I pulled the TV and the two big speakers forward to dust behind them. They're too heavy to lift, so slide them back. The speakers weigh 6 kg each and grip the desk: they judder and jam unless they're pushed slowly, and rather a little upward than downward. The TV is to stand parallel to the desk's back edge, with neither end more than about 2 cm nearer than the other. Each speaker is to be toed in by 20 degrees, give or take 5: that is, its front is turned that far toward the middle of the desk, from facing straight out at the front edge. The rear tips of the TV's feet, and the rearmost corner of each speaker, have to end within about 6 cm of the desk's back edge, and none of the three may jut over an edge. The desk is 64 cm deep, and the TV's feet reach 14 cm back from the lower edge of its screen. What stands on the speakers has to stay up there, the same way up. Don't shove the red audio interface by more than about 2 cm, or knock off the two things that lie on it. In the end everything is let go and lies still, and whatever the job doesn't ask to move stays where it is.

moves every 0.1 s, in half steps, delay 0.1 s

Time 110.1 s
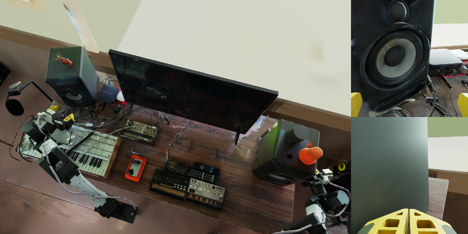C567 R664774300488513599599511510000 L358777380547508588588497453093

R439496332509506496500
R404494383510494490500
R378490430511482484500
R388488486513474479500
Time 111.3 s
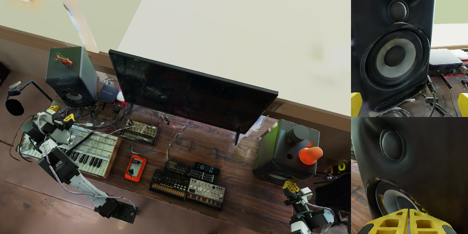C567 R636772287470506595595501530000 L358777380547508588588497453093

R543500515499510492500
R556494518497518482500
R565486523494526477500
R574482525493530473500
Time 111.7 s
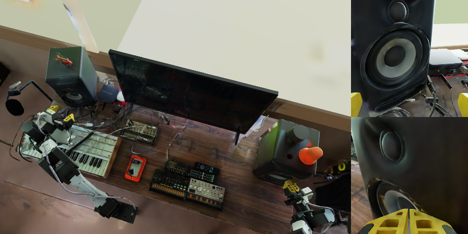C567 R636772287468505595595501532000 L358777380547508588588497453093

R580478528492534469500
R585476530492536469500
R587476533492536467500
R592474536492534467500
R596472538492534467500
R599472543494534467500
R604470546494532467500
R606470548494532467500
R609468552494532467500
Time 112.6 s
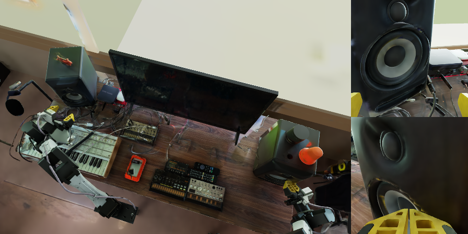C567 R637771287468504595595501532000 L358777380547508588588497453093

R607468554494532467500
R599468555494528467500
R591468557496524468500
R584468558496520468500
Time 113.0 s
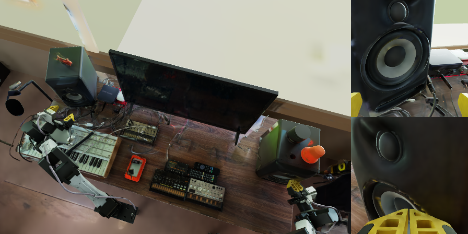C567 R643771288471506596596501529000 L358777380547508588588497453093

R578468559497518470500
R572466560499516470500
R566466563499514470500
R560466564499510472500
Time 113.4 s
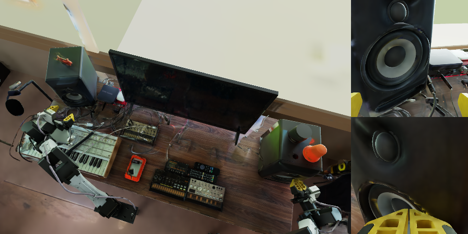C567 R646771289473506596596501527000 L358777380547508588588497453093

R559466567501510471500
R555466567501508471500
R549464570501506473500
R545464571501504473500
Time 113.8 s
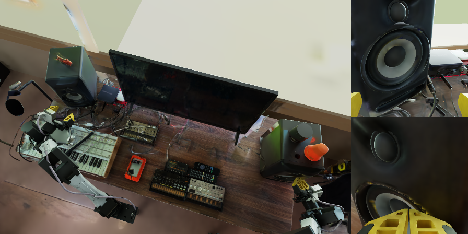C567 R649771290473506596596500527000 L358777380547508588588497453093

R541464572499504474500
R533464571501502473500
R526472554502502477500
R521480539501502482500
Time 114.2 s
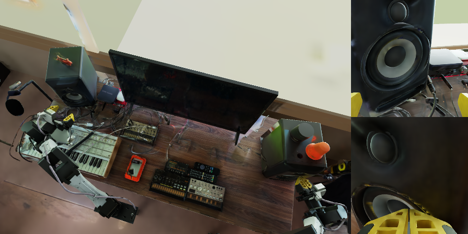C567 R652771291474507596597501526000 L358777380547508588588497453093

R519480539501502482500
R519478539503502481500
R517480540501502482500
R517480540501502482500
R518478542501502482500
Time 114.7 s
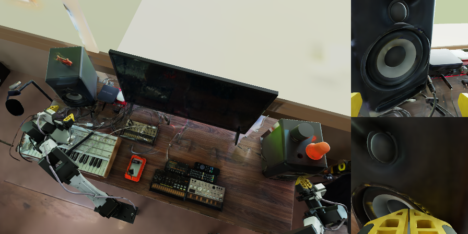C567 R652771291474507596596501526000 L358777380547508588588497453093

R517480540501502482500
R519480539501502482500
R519480539501502482500
R518478542501502482500
R518480542501502482500
R517480540501502482500
R517480540501502482500
R518478542501502482500
R500500500500500500500
hold
R500496512
R500496512
R500496512
R500496512
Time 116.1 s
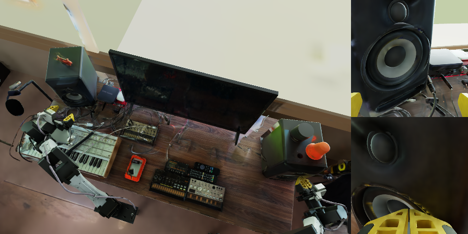C567 R652771291474507596597501526000 L358777380547508588588497453093

R500496512
R493498495
R484502478
R485504472493512493500
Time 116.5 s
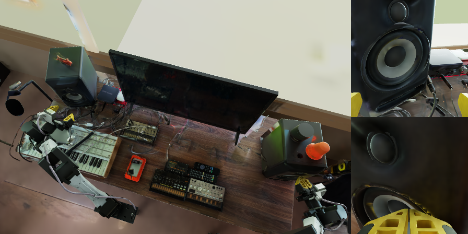C567 R649771291473508596596504527000 L358777380547508588588497453093

R494508467490524488500
R507516462479550483500
R515526459471570485500
R519532470468586490500
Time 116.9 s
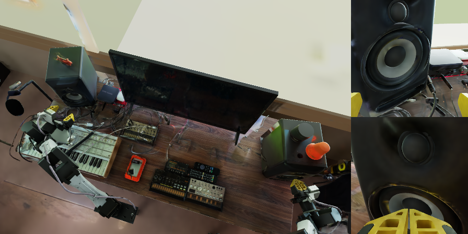C567 R644771287488515598599495513000 L358777380547508588588497453093

R523536484468594492500
R527536489477596496500
R532532484486600499500
R530528472497602505500
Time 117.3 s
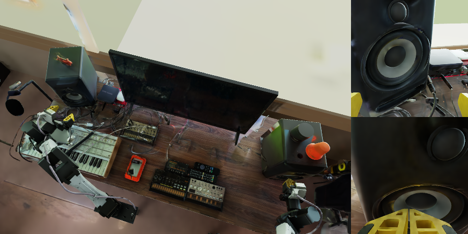C567 R638773290524523594597485480000 L358777380547508588588497453093

R527522461505602507500
R521514460516598511500
R518506462523594512500
R517504472523582514500
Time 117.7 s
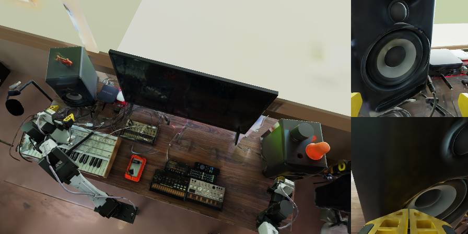C567 R631773293553516583585489448000 L358777380547508588588497453093

R522504478521570513500
R537514479512556510500
R545520480503542508500
R547514488499532504500
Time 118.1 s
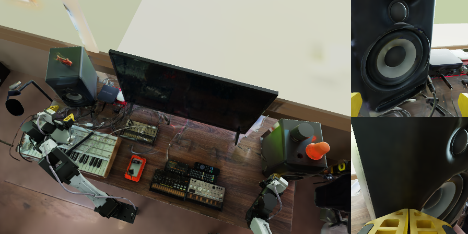C567 R629773293570513571571498430000 L358777380547508588588497453093

R541504501500522502500
R537496512502518500500
R535496516502516500500
R521482529506504499500
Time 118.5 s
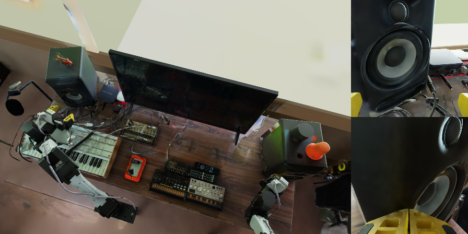C567 R630774294573513568568498427000 L358777380547508588588497453093

R512468545510492498500
R489444565518474497500
R467420585526458495500
R450406596530448495500
R434392607533438492500
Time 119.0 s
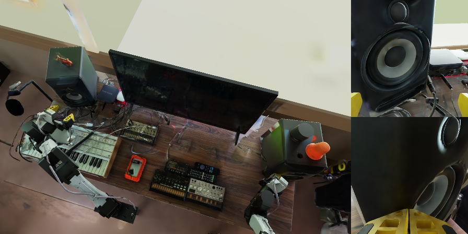C567 R630774294573513567568499426000 L358777380547508588588497453093

R431388612535438492500
R425386617535438492500
R418384622535440494500
R500500500500500500500
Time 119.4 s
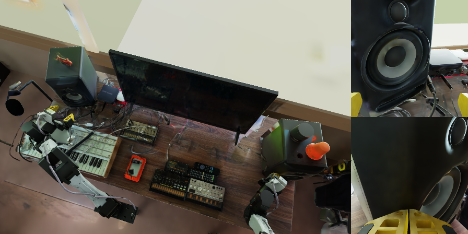C567 R626772298567511573573501432000 L358777380547508588588497453093

R500500500500500500500
R518516478494510501500
R518502489498508500500
R522504488498510500500
